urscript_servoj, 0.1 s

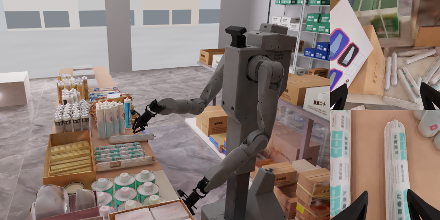R joints -30 -10 28 82 -62 -48 -59, 754 -104 90, 67 -12 -74, -17 -99 1, 49. L joints 3 5 0 -54 -3 7 -3, 592 302 -298, 77 12 -63, 1 -99 -17, 89. Torso joints -107. Base. Camera 1144 1633 874, -31 -89 -34, -95 33 0
servoj([-0.5176, -0.1677, 0.4836, 1.4379, -1.0812, -0.8460, -1.0298]) # right
rq_move(117) # right
servoj([0.0564, 0.0930, -0.0047, -0.9488, -0.0495, 0.1236, -0.0508]) # left
rq_move(2) # left
set_torso([-0.107])
set_base([0.000, 0.000, 0.0000])

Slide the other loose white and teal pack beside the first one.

servoj([-0.5070, -0.1668, 0.4626, 1.4512, -1.0751, -0.8532, -1.0298]) # right
rq_move(62) # right
set_base([0.000, 0.000, 0.0002])
